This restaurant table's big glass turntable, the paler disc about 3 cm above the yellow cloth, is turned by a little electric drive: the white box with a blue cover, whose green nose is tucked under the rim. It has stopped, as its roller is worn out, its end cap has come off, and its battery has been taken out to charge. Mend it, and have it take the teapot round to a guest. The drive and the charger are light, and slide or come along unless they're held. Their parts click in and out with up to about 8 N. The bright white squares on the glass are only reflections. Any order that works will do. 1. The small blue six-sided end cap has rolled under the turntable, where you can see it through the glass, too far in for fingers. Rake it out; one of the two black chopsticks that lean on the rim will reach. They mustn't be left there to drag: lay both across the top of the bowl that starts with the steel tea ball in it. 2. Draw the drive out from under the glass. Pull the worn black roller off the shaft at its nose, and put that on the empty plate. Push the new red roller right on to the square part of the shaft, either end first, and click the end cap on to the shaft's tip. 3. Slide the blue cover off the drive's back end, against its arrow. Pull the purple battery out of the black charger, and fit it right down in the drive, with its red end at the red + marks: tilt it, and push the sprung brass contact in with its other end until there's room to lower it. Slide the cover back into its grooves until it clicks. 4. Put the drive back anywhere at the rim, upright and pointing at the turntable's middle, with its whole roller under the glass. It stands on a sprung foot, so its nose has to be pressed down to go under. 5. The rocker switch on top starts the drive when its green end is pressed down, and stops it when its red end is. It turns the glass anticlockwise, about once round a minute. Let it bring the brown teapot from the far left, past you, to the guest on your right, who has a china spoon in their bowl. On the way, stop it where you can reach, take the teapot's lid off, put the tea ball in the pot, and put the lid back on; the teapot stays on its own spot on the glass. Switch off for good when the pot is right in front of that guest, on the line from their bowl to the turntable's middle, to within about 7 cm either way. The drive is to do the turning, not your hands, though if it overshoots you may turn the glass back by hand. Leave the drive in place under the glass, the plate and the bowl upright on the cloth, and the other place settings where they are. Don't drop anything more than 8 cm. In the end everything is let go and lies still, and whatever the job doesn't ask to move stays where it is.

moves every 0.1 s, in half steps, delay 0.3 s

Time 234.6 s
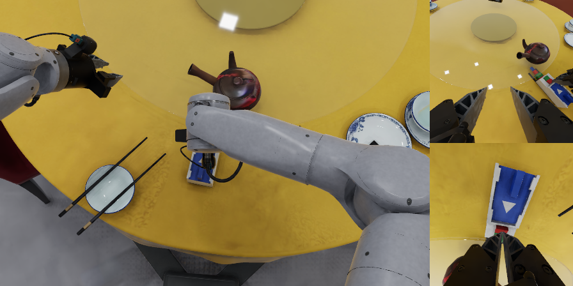C571 R496720325496598521400496500000e562633275 L446688355543579544572500431043e378607266

R503496504
R503496504
R501496504
R501496504
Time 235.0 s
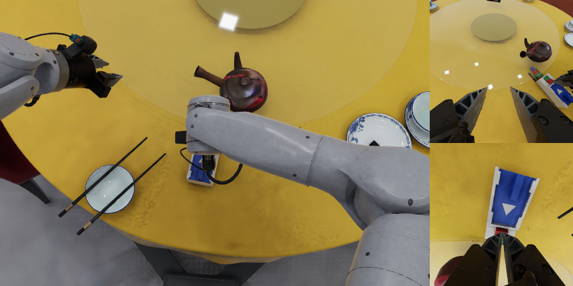C571 R496720324496598521400496500000e562633275 L446688355543579544572500431043e378607266

R501496504
hold
hold
hold
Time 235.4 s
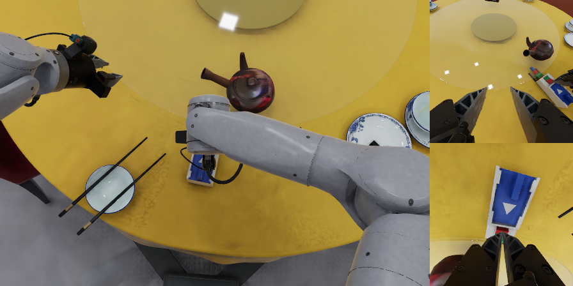C571 R496720324496598522400496501000e563633275 L446688355543579544572500431043e378607266

hold
hold
hold
hold
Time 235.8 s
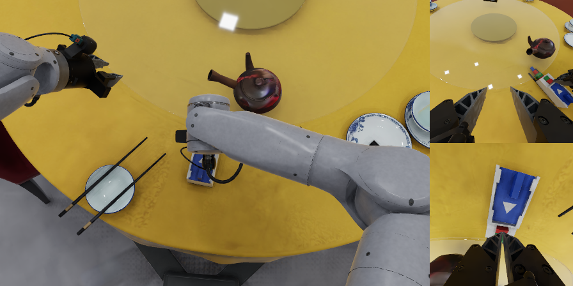C571 R496720325496597522400496501000e563633275 L446688355543579544572500431043e378607266

hold
hold
hold
hold
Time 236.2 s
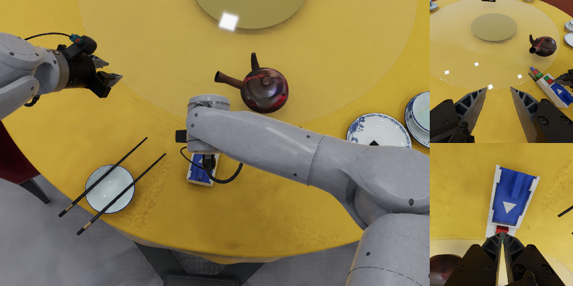C571 R496720325496597522400496501000e563633275 L446688355543579544572500431043e378607266

hold
hold
hold
hold
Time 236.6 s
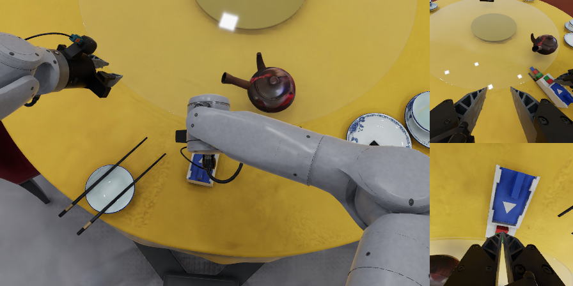C571 R496720325496597522400496501000e563633275 L446688355543579544572500431043e378607266

hold
hold
hold
hold
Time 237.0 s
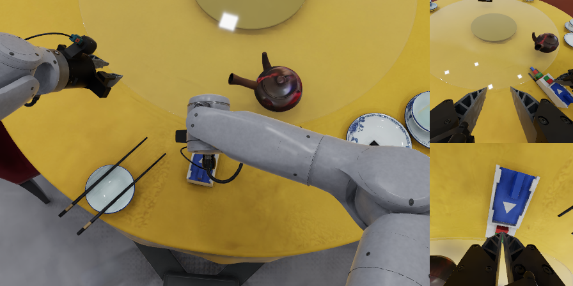C571 R496720325496598522400496501000e563633275 L446688355543579544572500431043e378607266

hold
hold
hold
hold
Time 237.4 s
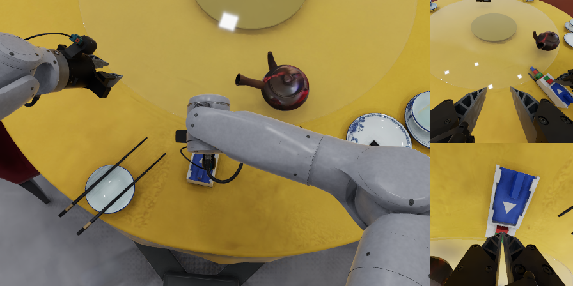C571 R496720325496598522400496501000e563633275 L446688355543579544572500431043e378607266

hold
hold
hold
hold
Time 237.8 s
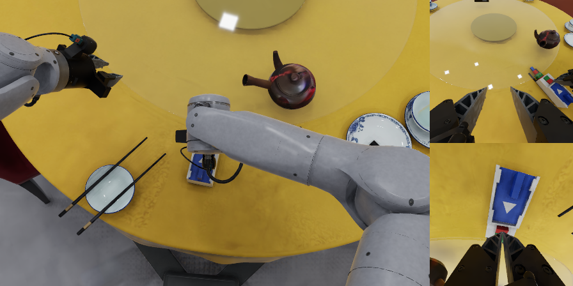C571 R496720325496598522400496501000e563633275 L446688355543579544572500431043e378607266

hold
hold
hold
hold
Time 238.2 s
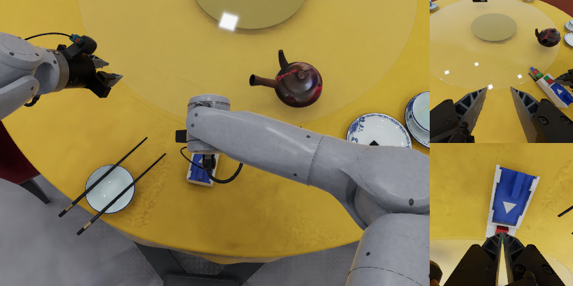C571 R496720325496598522400496501000e563633275 L446688355543579544572500431043e378607266

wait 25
R500504500
R500508500
R500510498
R497512496
R495510497
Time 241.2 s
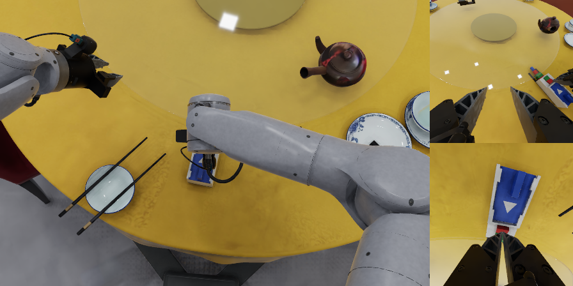C571 R497720325497597522400496501000e563633275 L446688355543579544572500431043e378607266

R495510497
R495512497
R497514496
R497512494
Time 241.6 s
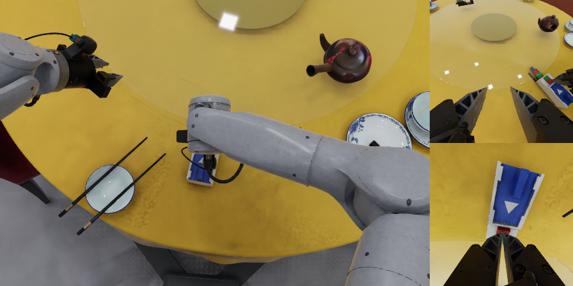C571 R497721325497597522400496501000e562634275 L446688355543579544572500431043e378607266

R497510494
R497508494
R497506494
R497506494
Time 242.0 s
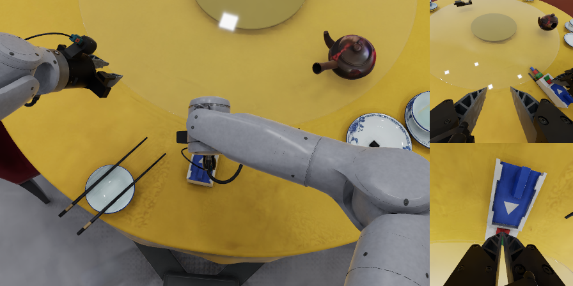C571 R497723325496597522400496501000e562634275 L446688355543579544572500431043e378607266

R497506494
R497506494
R497504494
R497504494
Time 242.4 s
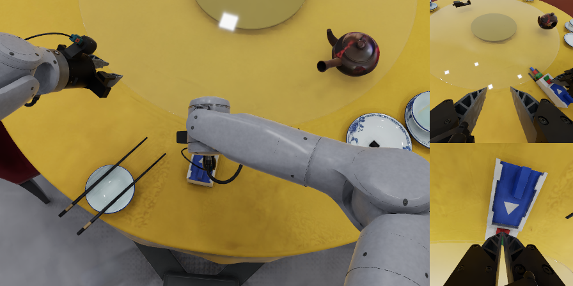C571 R497723325497597523400496501000e562634275 L446688355543579544572500431043e378607266

R497504494
R497504494
R497504494
R497504494
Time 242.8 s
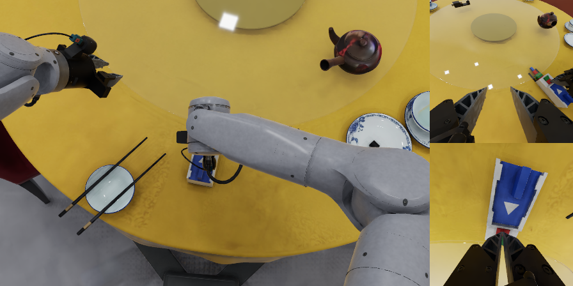C571 R497723325497597523400496501000e562634275 L446688355543579544572500431043e378607266

R497504494
R499504494
R499504494
R497504494
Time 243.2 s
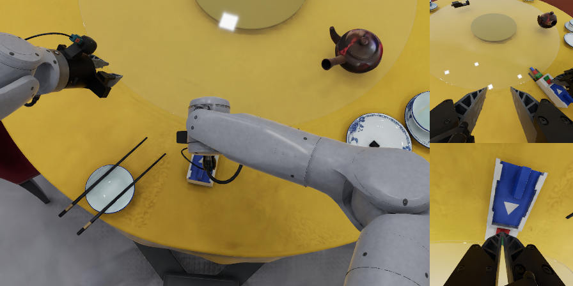C571 R497723325497597523400496501000e562634275 L446688355543579544572500431043e378607266

R497498494498500500540
R497492494498500500540
R502482498500500500540
R503470504502500500531
R499468504502500500517
R501468506502500500507
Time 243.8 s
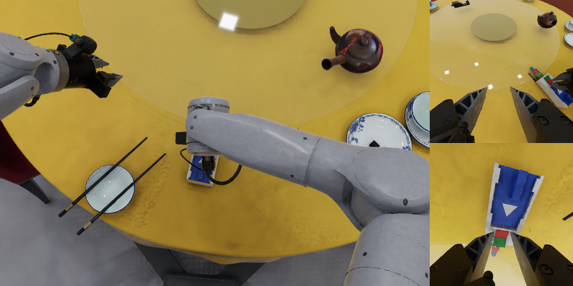C571 R496722324496598521400496501036e562634275 L446688355543579544572500431043e378607266

R501466504
R503466506
R504466501
R507468495
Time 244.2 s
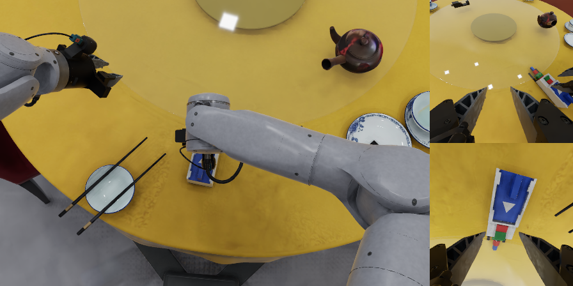C571 R497717324497598521400496501060e563632275 L446688355543579544572500431043e378607266

R507470495
R511472492
R513472490
R513472490
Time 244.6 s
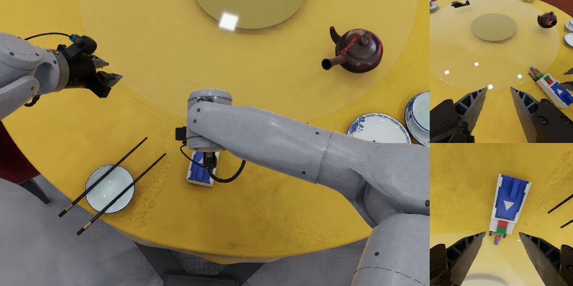C571 R497712323497598521400496501060e565630275 L446688355543579544572500431043e378607266

R513472490
R514470488
R513474490e518472498
R509480495e514470500
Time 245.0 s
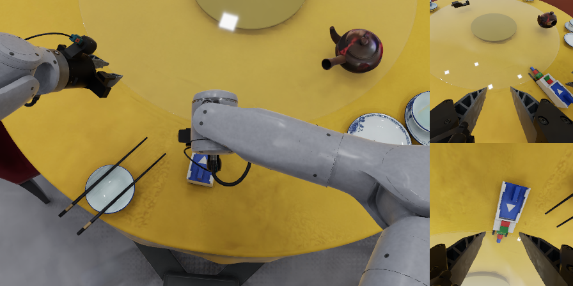C571 R499708320497598521400496501060e569627274 L446688355543579544572500431043e378607266

R508482499
R504486499
R502492502
R502496502
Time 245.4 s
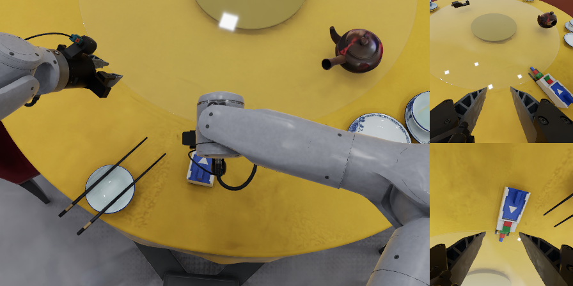C571 R501704318497598522400496501060e572624273 L446688355543579544572500431043e378607266

R500496502
R500496502
R500496502
R500496502
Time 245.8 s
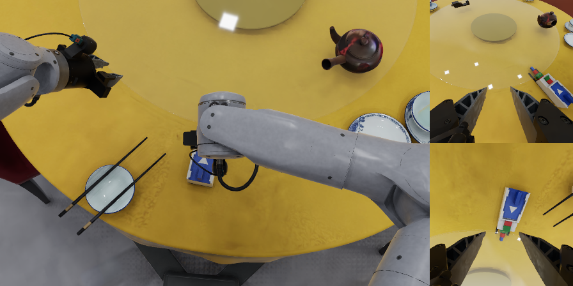C571 R502703318497598522400496501060e572623273 L446688355543579544572500431043e378607266

hold
hold
hold
hold
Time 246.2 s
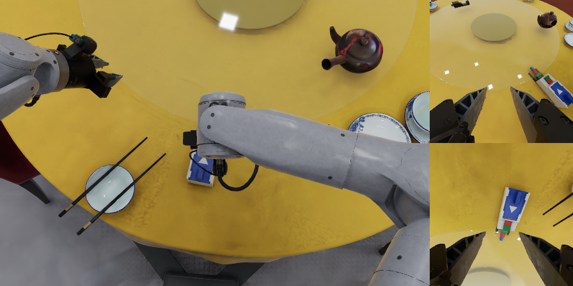C571 R502703318497597522400496501060e572623273 L446688355543579544572500431043e378607266

hold
hold
hold
hold
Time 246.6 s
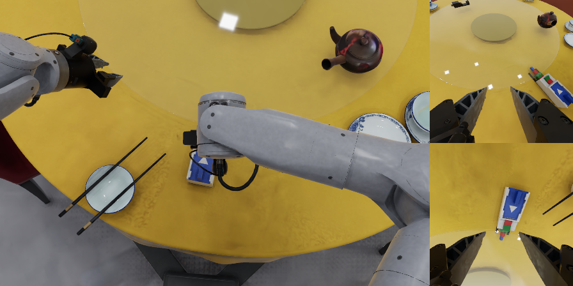C571 R502703318497597522400496501060e572623273 L446688355543579544572500431043e378607266

hold
hold
hold
hold
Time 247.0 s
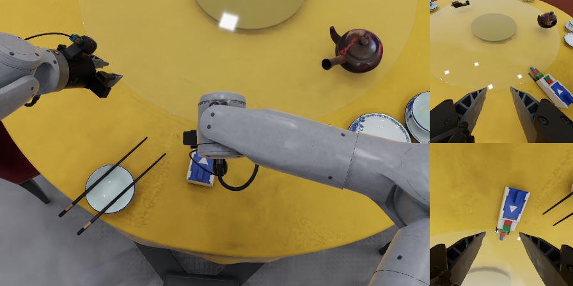C571 R502703318497597522400496501060e572623273 L446688355543579544572500431043e378607266

done
